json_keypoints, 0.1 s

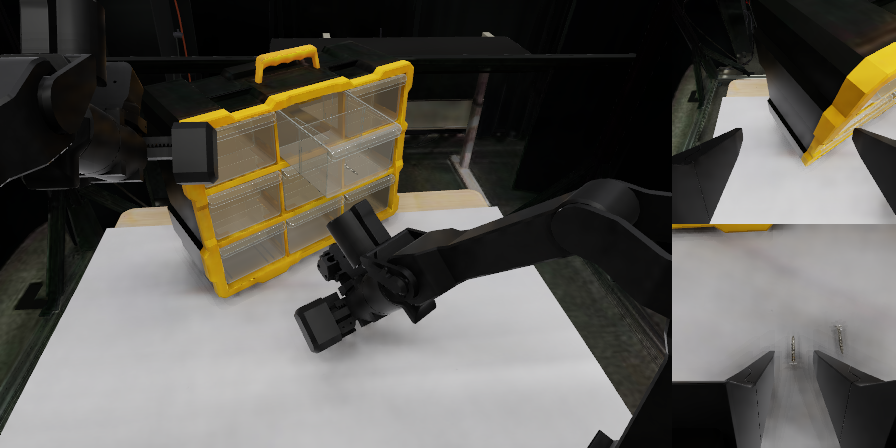R 319 -11 25, 49 26 -83, 47 -88 0, 29. L 351 225 272, 77 0 -64, -1 -100 -1, 85. Camera -106 40 538, 78 -7 -62, -8 -100 0
{"right": {"points": [260.1, -42.8, 124.3, 307.3, 10.4, 24.6, 330.8, -33.0, 24.7]}, "left": {"points": [259.0, 224.5, 349.4, 350.8, 172.0, 271.8, 351.3, 277.5, 272.9]}}

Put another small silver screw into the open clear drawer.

{"right": {"points": [263.7, -41.5, 121.7, 310.7, 12.2, 22.1, 334.1, -31.2, 21.9]}, "left": {"points": [259.0, 224.5, 349.4, 350.7, 172.0, 271.9, 351.3, 277.5, 273.0]}}
